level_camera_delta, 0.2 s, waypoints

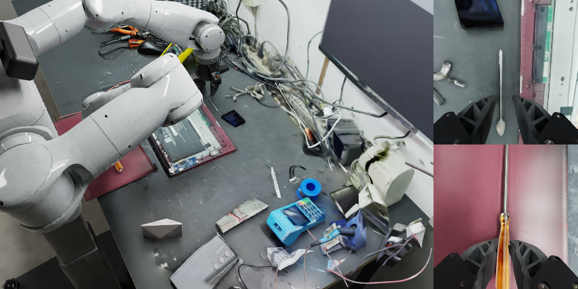R -310 980 747, -13 96 23, 86 -1 52, 18. L -31 975 1019, 0 100 -1, -90 0 -44, 22. Camera 1001, 0 77 63, 100 0 0

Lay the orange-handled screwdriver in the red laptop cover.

R499503500500501500513 L500500500500500500501
